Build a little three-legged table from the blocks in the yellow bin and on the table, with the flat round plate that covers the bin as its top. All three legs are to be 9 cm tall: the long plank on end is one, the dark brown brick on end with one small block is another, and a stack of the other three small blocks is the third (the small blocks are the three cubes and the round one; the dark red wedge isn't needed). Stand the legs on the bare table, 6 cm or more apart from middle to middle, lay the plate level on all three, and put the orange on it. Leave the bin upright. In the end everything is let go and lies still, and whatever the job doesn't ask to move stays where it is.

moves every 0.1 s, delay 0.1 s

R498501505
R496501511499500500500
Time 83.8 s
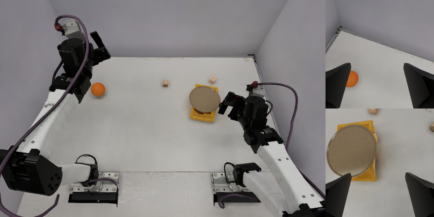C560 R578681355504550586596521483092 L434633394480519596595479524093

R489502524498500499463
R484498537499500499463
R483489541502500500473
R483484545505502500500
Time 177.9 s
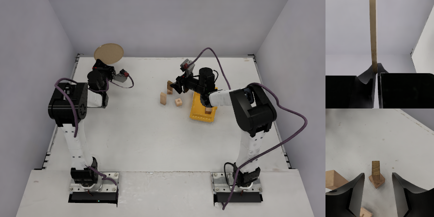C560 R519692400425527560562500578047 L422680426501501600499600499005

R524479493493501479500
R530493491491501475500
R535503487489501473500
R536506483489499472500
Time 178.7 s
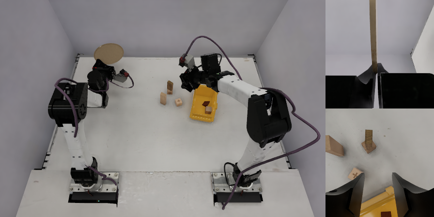C560 R533691394441564549557489582047 L422680426501501600499600499005

R537496474490492475500
R537496472489490475500
R538497471489489476500
R538503469487488476500
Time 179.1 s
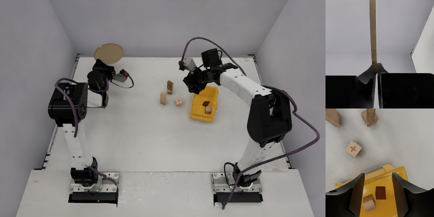C560 R543690387455581537546485588047 L422680426501501600499600499005

R539510466485487476500
R537517467484486478500
R533522469484487480500
R528523474486489484500
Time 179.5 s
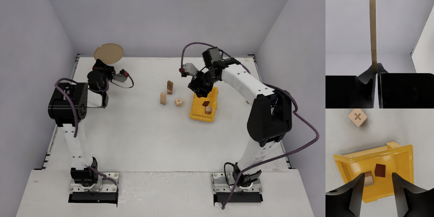C560 R552693379468592522532488594047 L422680426501501600499600499005

R523520478488490487500
R519516482491491489500
R517515484492493491500
R515515485492494492500
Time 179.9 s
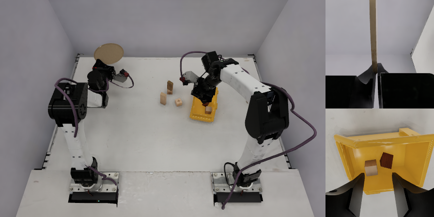C560 R556697376475596514523492597047 L422680426501501600499600499005

R514516484491495492500
R513515485491496493500
R513515485492496493500
R512514484492496494500
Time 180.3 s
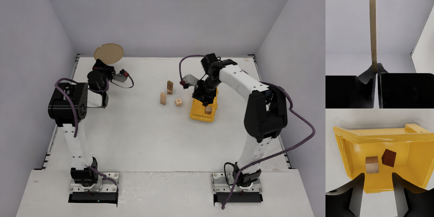C560 R558699374478597510520494598047 L422680426501501600499600499005

R512513484492497494500
R510511486493498495500
R509509488493498496500
R508508489494499496500
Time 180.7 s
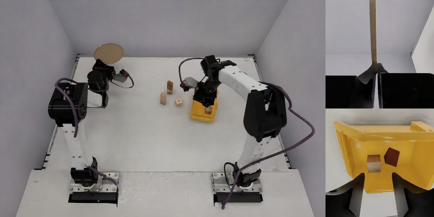C560 R559701373481598507517496598047 L422680426501501600499600499005

R507507489494499496500
R507506490494499497500
R507506490494499497500
R506505491495500497500
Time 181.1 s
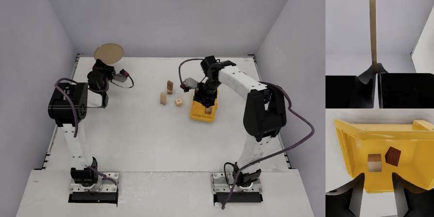C560 R560702372482598505516498599047 L422680426501501600499600499005

R504503494497500498500
R502500497
hold
hold
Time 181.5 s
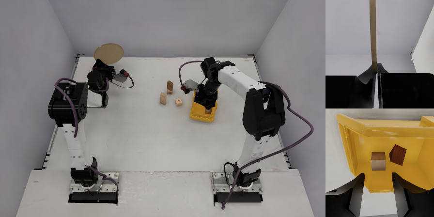C560 R561703370484599502516500599047 L422680426501501600499600499005

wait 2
R499502502501500501494
R498505504502500501494
R498512504502500501495
R498518504
R498520505
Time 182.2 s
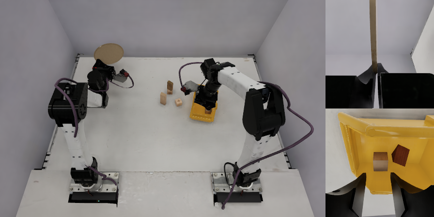C560 R562705369484599501516502599041 L422680426501501600499600499005

R497521505
R497519506503500502500
R497516507503500502500
R497512508503500502500
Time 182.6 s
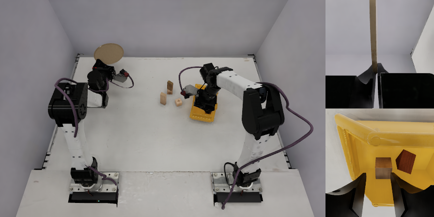C560 R562711368484599501516502599041 L422680426501501600499600499005

R497510508
R497510507
R497511505501500501500
R497512503
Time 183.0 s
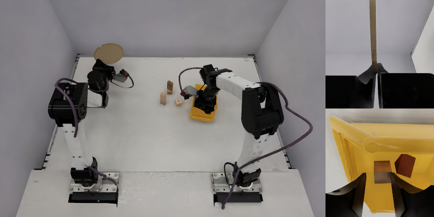C560 R562712369484599502516500599041 L422680426501501600499600499005

R498514500
R498514500
R498513499
R497513498
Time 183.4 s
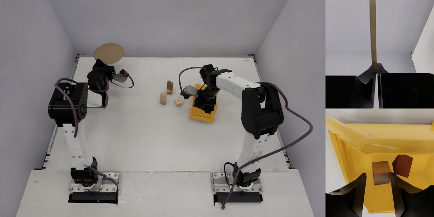C560 R562712370484599504516499599041 L422680426501501600499600499005

R497513496497500501500
R497513495496500501500
R497512494496500501500
R497512494496500501500
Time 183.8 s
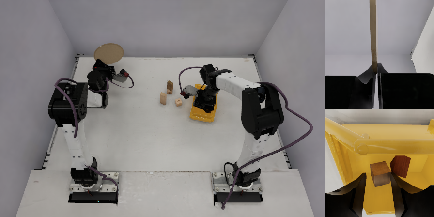C560 R562713371485599505516498599041 L422680426501501600499600499005

R497512494496500501500
R497511494496500501505
R497509494496500501505
R497504494496500501500
R497499495496500501500
R497494495496500502500
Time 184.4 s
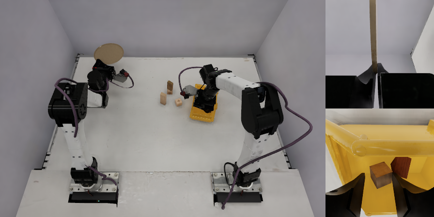C560 R562713371485599505516497599046 L422680426501501600499600499005

R497490495497500502500
R497489496497500502500
R496488498
R496488500
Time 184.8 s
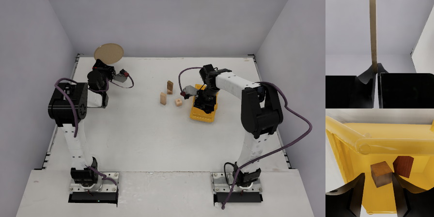C560 R562712370485599502516500599046 L422680426501501600499600499005

R496489503
R495490505502500503500
R495490507502500503500
R495490508503500503500
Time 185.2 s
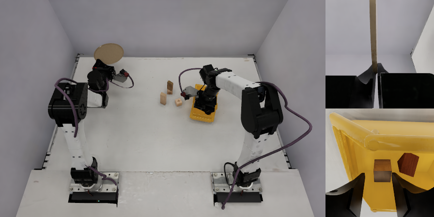C560 R563712368485599500516503599046 L422680426501501600499600499005

R495491507503500502500
R497494505
R498496502
R499496502
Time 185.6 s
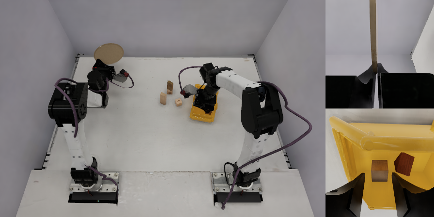C560 R562710370484599501516501599046 L422680426501501600499600499005

R499496502
R499497501
R499497501
R499497501
R500498501
R500498501
R500498500
R500498500
R500498500
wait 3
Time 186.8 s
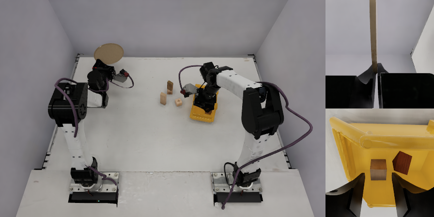C560 R561710370483599502516501599046 L422680426501501600499600499005

hold
R501502499
R501503499499501500500
R501507499
R500510499499502500500
R501513498
R501516498
R501516498
R501518498
R501519498
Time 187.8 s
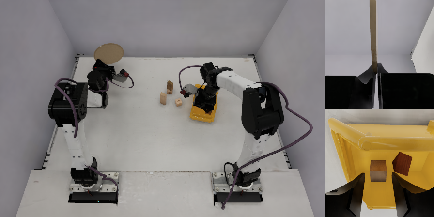C560 R561710370483599503516500599046 L422680426501501600499600499005

R501520497
R501520496497502499500
R501518496497502499500
R501518496497501499500
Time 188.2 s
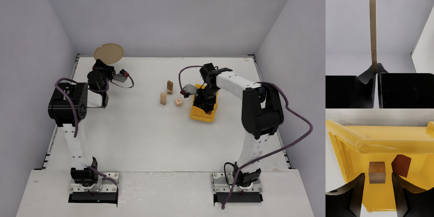C560 R561711371483598504517499599046 L422680426501501600499600499005

R502518495497501499500
R502518495497501499500
R502517495496501499500
R502514496497501499500
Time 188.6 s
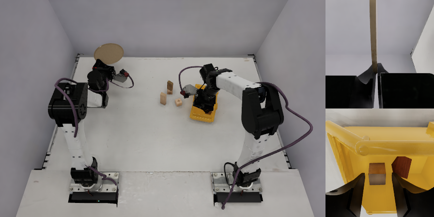C560 R561713370483598504517499599046 L422680426501501600499600499005

R501510497
R501504499
hold
hold
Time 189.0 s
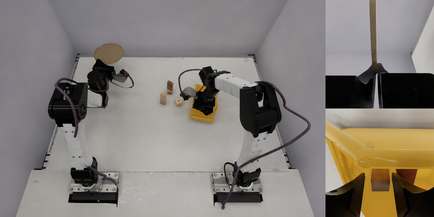C560 R562716369484599501518502598046 L422680426501501600499600499005

hold
hold
R500499500500500500472
R500499500500500500472
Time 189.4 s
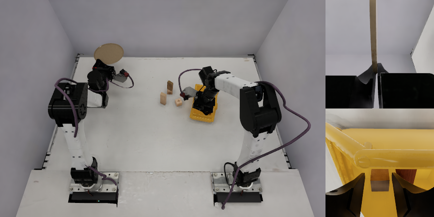C560 R562716369483599502518501598042 L422680426501501600499600499005

R500499500500500500479
R500499500500500500489
R500499500500500500489
R500499500500500500489
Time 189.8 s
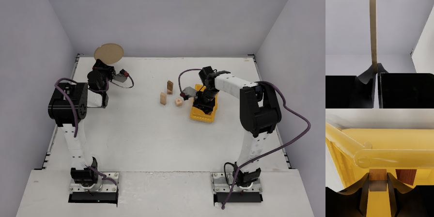C560 R562716369483599502518501598030 L422680426501501600499600499005

R501495496498500499490
R503491493497500499490
R502476493497500499490
R502461496
R500441499
R498427500
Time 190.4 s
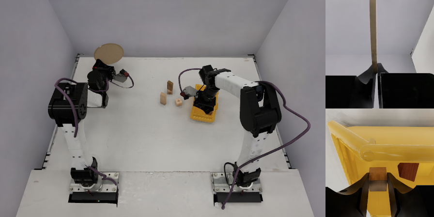C560 R562711369484599498518504598030 L422680426501501600499600499005

R488427504501495500490
R477434506501491500490
R468456507499487500490
R461478504497484499490
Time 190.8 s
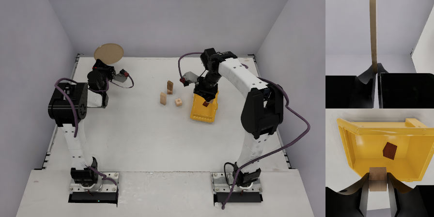C560 R558691375482598505516498599030 L422680426501501600499600499005

R459497503494483497490
R473504498494487497490
R472500501497487498490
R470496503499486499490
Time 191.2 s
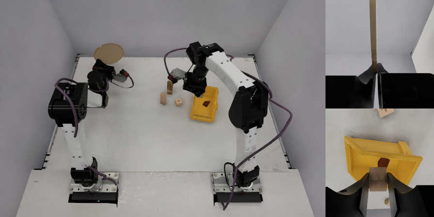C560 R545689378483599499502501600030 L422680426501501600499600499005

R460493510502484501490
R467497506501486500490
R466501501501486500490
R466501499502486501490
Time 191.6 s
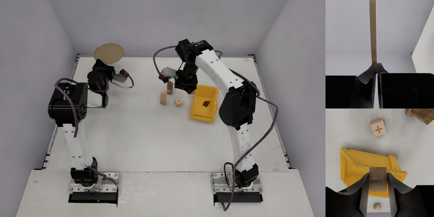C560 R535688382482598501491498600030 L422680426501501600499600499005

R466499502504486502490
R468507502504487502490
R472515502503489501490
R481525504501492500490
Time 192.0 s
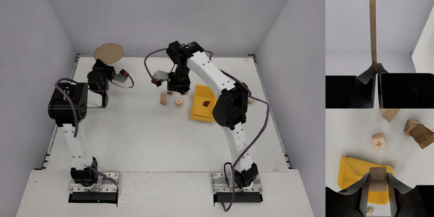C560 R527689382481598500481496598030 L422680426501501600499600499005

R488531504499494499490
R493530502498496498490
R495527501498496498490
R495522501499497499490
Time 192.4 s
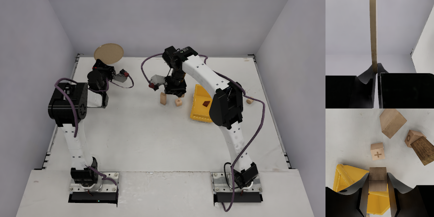C560 R524697382483598497478499598030 L422680426501501600499600499005

R495519501499497499490
R496517500499497499490
R496517500499497499490
R496514499499497499490
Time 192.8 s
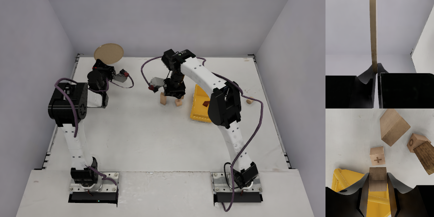C560 R524701383483599497478500598030 L422680426501501600499600499005

R497513499499497499490
R497513499499497499490
R497514499499497499490
R497512498499497499490
